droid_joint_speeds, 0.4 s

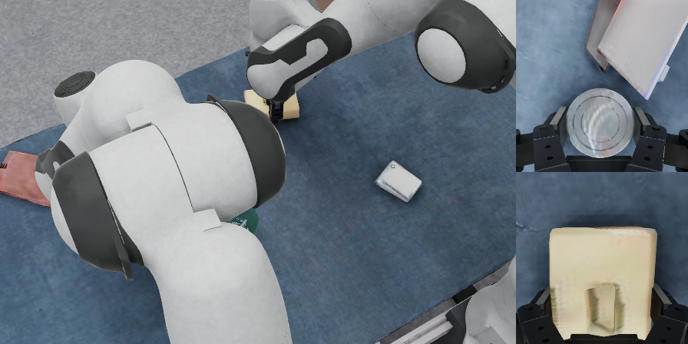R joints 7 36 5 -110 -5 146 82, 612 -131 12, 0 0 -100, -93 38 0, 68. L joints -11 28 8 -122 -14 134 123, 505 208 19, -25 -9 -96, -34 94 0, 50. Camera -75 298 1075, 45 -26 -86, -50 -87 0

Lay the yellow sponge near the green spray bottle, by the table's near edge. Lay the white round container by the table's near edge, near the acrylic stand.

[-0.02, -0.21, 0.02, -0.04, 0.03, -0.17, -0.02, 0.67, -0.01, -0.16, 0.05, 0.08, 0.08, -0.26, -0.06, 0.89]
